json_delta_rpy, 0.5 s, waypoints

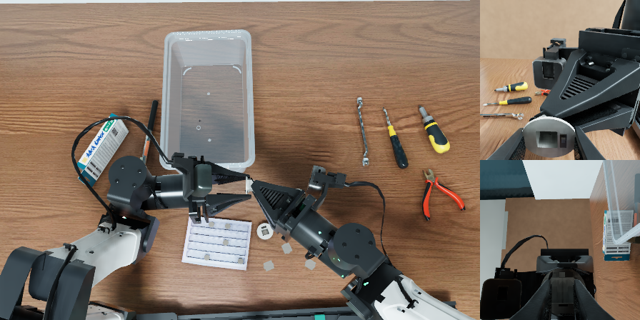R 232 -4 211, 64 77 -2, -2 -1 -100, 16. L 236 22 207, 6 -100 0, -100 -6 2, 32. Camera 24 4 926, 34 3 -94, 0 -100 -3

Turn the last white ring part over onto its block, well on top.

{"right": {"position": {"x": -2.1, "y": -5.1, "z": 6.5}, "rotation": {"roll": -0.4, "pitch": -1.7, "yaw": -0.2}, "grip": 0.30}, "left": {"position": {"x": 1.0, "y": 0.2, "z": -0.3}, "rotation": {"roll": 0.0, "pitch": 0.2, "yaw": 0.0}, "grip": 0.26}}
